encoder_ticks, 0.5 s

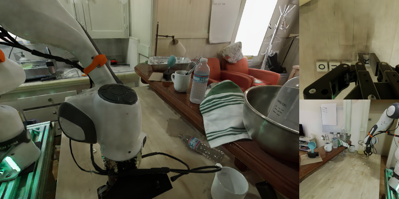R joints -35 12 -11 -140 5 152 -141, 332 -351 23, -1 1 -100, -100 0 1, 17. Camera 283 -593 477, 39 80 -46, 90 -43 3
1648,2185,1927,455,2103,3774,447,17

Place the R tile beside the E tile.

1645,2205,1933,466,2113,3793,439,0
